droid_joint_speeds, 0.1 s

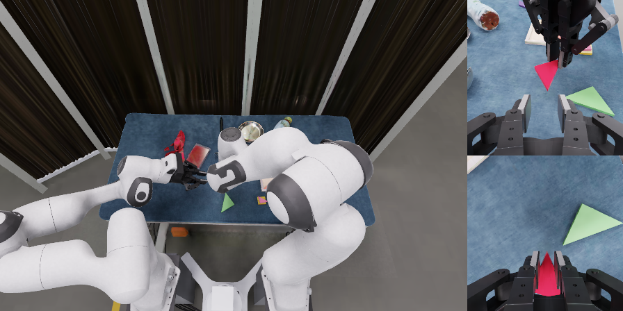R joints 20 -1 12 -154 1 153 108, 352 -30 96, 0 1 -100, -85 52 1, 15. L joints 104 76 -65 -164 68 158 5, 350 85 120, 17 -80 -57, -98 -21 0, 28. Camera -169 -37 1127, 53 -1 -85, 1 -100 1

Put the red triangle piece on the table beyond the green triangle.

[0.04, 0.04, 0.04, 0.06, 0.00, -0.03, 0.17, 1.00, -0.10, 0.01, 0.07, 0.04, 0.15, 0.05, -0.11, 0.67]
